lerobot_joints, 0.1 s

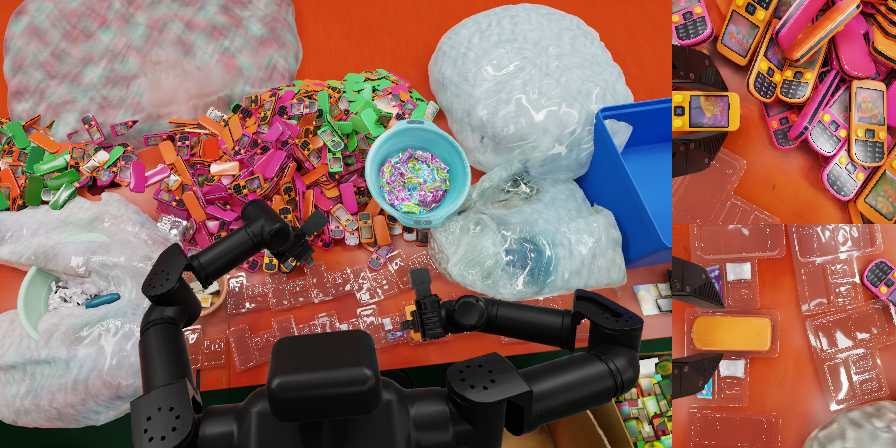R joints -51 -81 94 -135 -122 19 -58, 222 -262 48, 8 1 -100, 4 -100 -1, 52. L joints -68 21 -81 -79 87 75 32, 478 54 43, 25 2 -97, -76 -61 -21, 44. Camera 28 -31 1261, 40 -2 -92, -10 -99 -2
{"right_j1.pos": -50.5, "right_j2.pos": -80.5, "right_j3.pos": 93.9, "right_j4.pos": -135.2, "right_j5.pos": -121.6, "right_j6.pos": 19.4, "right_j7.pos": -58.0, "right_grip.pos": 48, "left_j1.pos": -68.5, "left_j2.pos": 21.5, "left_j3.pos": -81.0, "left_j4.pos": -79.0, "left_j5.pos": 86.7, "left_j6.pos": 75.3, "left_j7.pos": 32.3, "left_grip.pos": 41}

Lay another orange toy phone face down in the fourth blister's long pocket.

{"right_j1.pos": -53.3, "right_j2.pos": -87.5, "right_j3.pos": 91.1, "right_j4.pos": -140.2, "right_j5.pos": -122.0, "right_j6.pos": 22.2, "right_j7.pos": -50.9, "right_grip.pos": 49, "left_j1.pos": -71.5, "left_j2.pos": 29.7, "left_j3.pos": -79.5, "left_j4.pos": -87.8, "left_j5.pos": 88.2, "left_j6.pos": 72.0, "left_j7.pos": 21.4, "left_grip.pos": 0}
